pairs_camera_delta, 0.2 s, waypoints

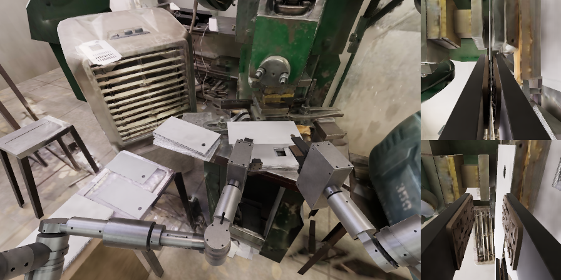R 245 13 572, -15 -62 77, 0 78 63, 22. L 114 9 607, 34 -62 70, -1 75 67, 1. Base. Head 0 42. Camera 544, 0 -74 -67

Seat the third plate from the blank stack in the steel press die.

R: position x=+1 y=+3 z=+2 grip=-1 | L: position x=+3 y=+1 z=+0 rotation rx=+0.0 ry=-0.3 rz=-0.2 grip=-1 | base forward=+0 left=+0 turn_left=+0.0 | head pan=+0.0 tilt=-0.1
